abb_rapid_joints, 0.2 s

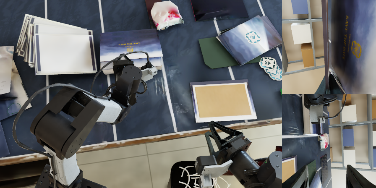R joints 1 42 31 -13 -48 -98, 244 -101 234, 60 75 -27, 30 10 95, 45. L joints -15 105 38 47 -38 77, 444 224 96, 87 42 -28, -25 -12 -96, 2. Camera 1 9 915, 38 13 -92, 34 -94 1
T_ROB_R: MoveAbsJ [1.2,42.0,31.2,-13.0,-47.7,-98.4], vmax, fine, tool0;
T_ROB_R: g_MoveTo 44.8;
T_ROB_L: MoveAbsJ [-14.6,105.2,37.6,47.1,-38.2,76.7], vmax, fine, tool0;
T_ROB_L: g_MoveTo 1.9;

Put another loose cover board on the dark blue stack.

T_ROB_R: g_MoveTo 44.9;
T_ROB_L: MoveAbsJ [-14.6,105.2,37.6,47.2,-38.2,76.7], vmax, fine, tool0;
T_ROB_L: g_MoveTo 0.0;
